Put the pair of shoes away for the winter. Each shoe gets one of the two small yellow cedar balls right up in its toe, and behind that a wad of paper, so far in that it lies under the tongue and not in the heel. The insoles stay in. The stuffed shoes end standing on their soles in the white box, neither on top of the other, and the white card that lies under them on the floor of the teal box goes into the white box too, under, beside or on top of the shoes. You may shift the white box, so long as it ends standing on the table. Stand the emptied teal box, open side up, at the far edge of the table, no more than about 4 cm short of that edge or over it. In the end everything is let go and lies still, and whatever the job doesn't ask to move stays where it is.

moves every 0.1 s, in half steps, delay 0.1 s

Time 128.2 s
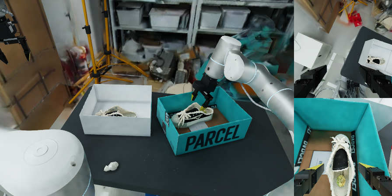C540 R569682452473596491469500595084e629610338 L355607442503600501596497527084e364581329

R477516489501500494500
R479524490
R481528490
R490532492
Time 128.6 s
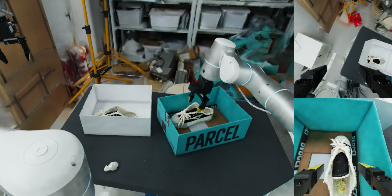C540 R566685450475597492469500595084e629610338 L355607442503600501596497527084e364581329

R495534495
R499534496
R500532498
R500530498
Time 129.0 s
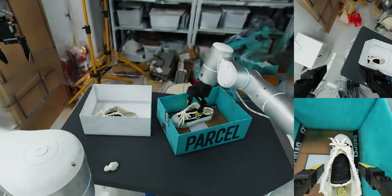C540 R565691450475597492469500595084e628613338 L355607442503600501596497527084e364581329

R500526500
R500524498
R500522500
R500520498
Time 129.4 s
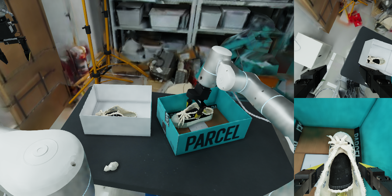C540 R565695450475597492469500595084e628614338 L355607442503600501596497527084e364581329

R500516500
R500510500500500500460
R502506500500500500460
R502504498500500500460
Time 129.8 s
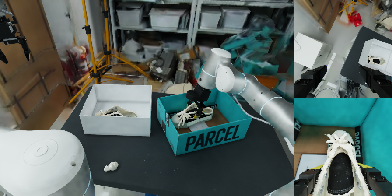C540 R565697450475597492469500595073e628615338 L355607442503600501596497527084e364581329

R502504498500500500460
R502504498500500500460
R502492498
R502480498
R500470500
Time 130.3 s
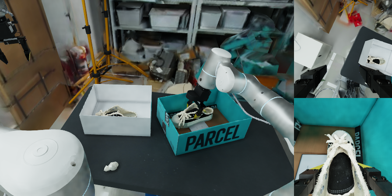C540 R565696449476597492469500595073e628615338 L355607442503600501596497527084e364581329

R497464505
R495474503
R495484503
R496492501
